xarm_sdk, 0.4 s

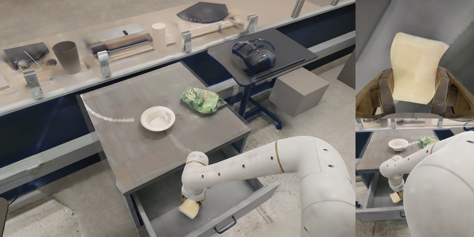R 532 91 -174, 1 0 -100, 76 65 1, 61. Camera 179 329 782, 62 -30 -72, -45 -89 -1
arm.set_servo_cartesian([532.0, 91.1, -174.3, 179.6, 0.1, 130.7])
arm.set_gripper_position(299)

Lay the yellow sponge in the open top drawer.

arm.set_servo_cartesian([532.2, 89.5, -212.9, 180.1, 0.1, 130.6])
arm.set_gripper_position(99)
